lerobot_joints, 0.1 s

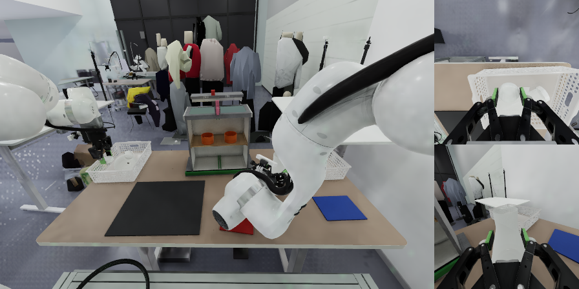R joints 35 16 13 -136 -92 87 154, 510 -254 108, 74 -67 2, -67 -74 0, 64. L joints -6 23 22 -98 -10 118 -72, 641 544 81, 0 0 -100, 100 3 0, 52. Camera -102 -43 547, 88 4 -47, 3 -100 -4
{"right_j1.pos": 35.2, "right_j2.pos": 16.4, "right_j3.pos": 12.6, "right_j4.pos": -136.1, "right_j5.pos": -92.2, "right_j6.pos": 86.7, "right_j7.pos": 153.7, "right_grip.pos": 78, "left_j1.pos": -6.5, "left_j2.pos": 22.6, "left_j3.pos": 21.8, "left_j4.pos": -97.7, "left_j5.pos": -10.2, "left_j6.pos": 118.2, "left_j7.pos": -72.2, "left_grip.pos": 64}

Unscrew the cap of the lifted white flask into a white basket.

{"right_j1.pos": 35.1, "right_j2.pos": 16.7, "right_j3.pos": 12.6, "right_j4.pos": -136.1, "right_j5.pos": -92.2, "right_j6.pos": 87.1, "right_j7.pos": 154.0, "right_grip.pos": 30, "left_j1.pos": -6.1, "left_j2.pos": 25.3, "left_j3.pos": 21.1, "left_j4.pos": -100.3, "left_j5.pos": -11.7, "left_j6.pos": 123.6, "left_j7.pos": -71.1, "left_grip.pos": 15}
